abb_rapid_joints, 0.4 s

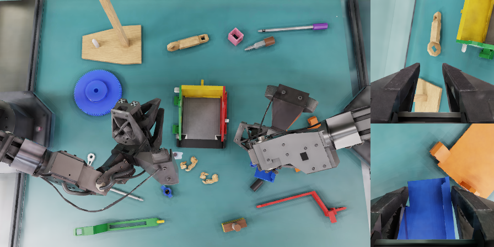R joints 15 13 25 -10 74 131, -35 -177 64, 27 -28 -92, -41 -90 15, 43. L joints -25 10 36 76 68 -63, 25 79 150, 79 -45 -42, -54 -17 -83, 21. Camera -156 -7 792, 22 4 -97, 0 -100 -5
T_ROB_R: MoveAbsJ [15.1,13.4,24.5,-10.3,74.4,131.2], vmax, fine, tool0;
T_ROB_R: g_MoveTo 43.0;
T_ROB_L: MoveAbsJ [-24.7,10.4,35.6,75.5,67.8,-63.1], vmax, fine, tool0;
T_ROB_L: g_MoveTo 20.7;

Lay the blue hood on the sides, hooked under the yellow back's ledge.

T_ROB_R: MoveAbsJ [10.8,13.1,23.6,-0.2,77.5,130.1], vmax, fine, tool0;
T_ROB_R: g_MoveTo 0.0;
T_ROB_L: MoveAbsJ [-29.9,8.4,25.7,72.1,75.1,-63.9], vmax, fine, tool0;
T_ROB_L: g_MoveTo 20.9;
